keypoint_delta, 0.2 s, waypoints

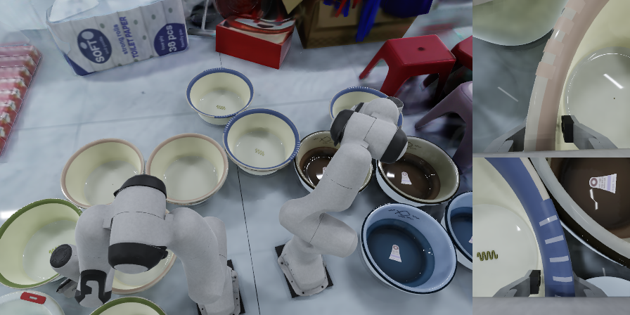R 634 1193 854, 0 100 0, -6 0 -100, 25. L -514 1193 245, 0 100 0, 73 0 69, 25. Camera 1293, 0 84 54, 100 0 0

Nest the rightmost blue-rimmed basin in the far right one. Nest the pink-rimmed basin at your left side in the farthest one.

R500501499498500475501500525 L499500500482500482519500517
